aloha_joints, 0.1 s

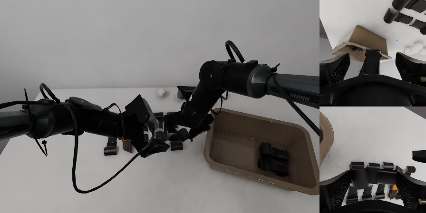R joints 34 110 -82 19 59 9, 303 -20 136, -6 32 -95, -26 91 32, 79. L joints -17 96 -46 -77 44 106, 284 41 161, 17 -75 -64, 93 33 -15, 79. Camera 17 31 586, 66 1 -75, 0 -100 -2
[-0.295, 1.668, -0.811, -1.341, 0.772, 1.852, 0.79, 0.590, 1.924, -1.423, 0.337, 1.024, 0.149, 0.79]

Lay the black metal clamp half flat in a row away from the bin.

[-0.366, 1.741, -0.821, -1.487, 0.719, 1.983, 0.80, 0.594, 1.925, -1.442, 0.350, 1.042, 0.135, 0.68]
